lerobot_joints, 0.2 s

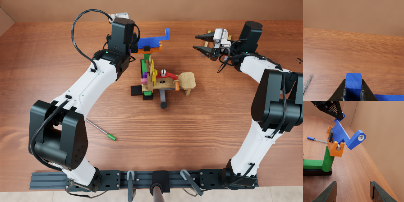R joints -8 126 80 19 -80 -44, 501 -151 171, 29 95 -8, 92 -25 31, 38. L joints -20 107 79 -9 -19 -14, 517 130 188, 81 6 -58, 8 -100 0, 14. Camera 62 30 787, 31 0 -95, -1 -100 0
{"right_j1.pos": -7.6, "right_j2.pos": 126.3, "right_j3.pos": 80.5, "right_j4.pos": 19.3, "right_j5.pos": -80.3, "right_j6.pos": -44.2, "right_grip.pos": 40, "left_j1.pos": -19.8, "left_j2.pos": 107.2, "left_j3.pos": 79.2, "left_j4.pos": -9.5, "left_j5.pos": -18.9, "left_j6.pos": -13.8, "left_grip.pos": 15}

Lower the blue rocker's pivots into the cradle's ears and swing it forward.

{"right_j1.pos": -7.6, "right_j2.pos": 126.3, "right_j3.pos": 80.5, "right_j4.pos": 19.3, "right_j5.pos": -80.3, "right_j6.pos": -44.2, "right_grip.pos": 41, "left_j1.pos": -20.0, "left_j2.pos": 106.5, "left_j3.pos": 77.0, "left_j4.pos": -6.7, "left_j5.pos": -19.4, "left_j6.pos": -13.5, "left_grip.pos": 0}
